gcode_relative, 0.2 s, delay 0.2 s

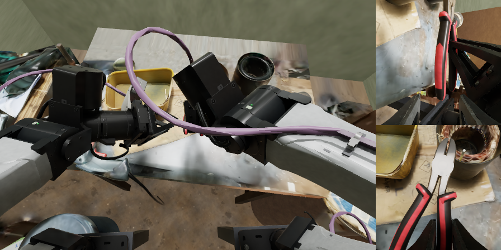R 298 -52 166, 60 7 -80, 13 -99 1, 15. L 253 28 180, 24 -85 -47, -5 -50 87, 35. Camera 61 2 573, 43 -4 -90, -4 -100 2

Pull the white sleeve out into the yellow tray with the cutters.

T1 G91 G1 X0.0 Y0.0 Z0.0 A0.0 B0.0 C0.0 S0.0
T2 G91 G1 X1.3 Y-12.1 Z-5.9 A-0.1 B0.0 C-0.2 S34.4
